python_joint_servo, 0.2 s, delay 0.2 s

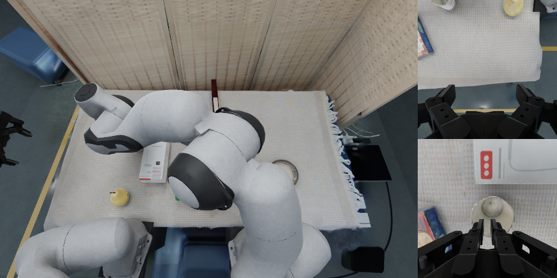R joints 32 39 27 -94 -23 129 110, 405 312 118, 3 1 -100, -100 -5 -3, 12. L joints 16 -38 28 -144 18 109 77, 246 529 333, 0 0 -100, -100 -1 0, 85. Camera 79 -67 884, 40 2 -91, 7 -100 1
right.servo_j([0.556, 0.678, 0.466, -1.645, -0.398, 2.259, 1.920])
right.gripper.move(0.012)
left.servo_j([0.276, -0.659, 0.491, -2.520, 0.308, 1.907, 1.350])
left.gripper.move(0.085)

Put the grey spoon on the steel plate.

right.servo_j([0.540, 0.649, 0.488, -1.644, -0.362, 2.201, 1.891])
